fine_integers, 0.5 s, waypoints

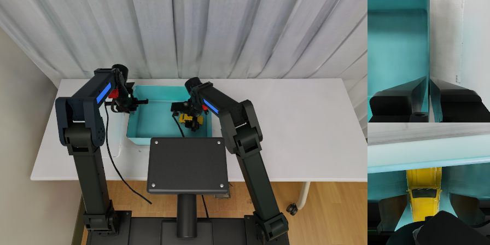R 434 -3 17, -1 24 -97, -100 8 3, 65. L 430 242 81, -1 -10 -99, -1 99 -10, 3. Camera 2 0 875, 44 3 -90, 3 -100 -1
43427,-253,1711,-20093,21867,2759,6493,42970,24164,8128,82,-31314,1574,254

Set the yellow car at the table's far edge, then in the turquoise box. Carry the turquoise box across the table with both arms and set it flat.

43753,-2161,9968,-16578,24787,2510,6590,43084,23902,7727,398,-31306,1715,0
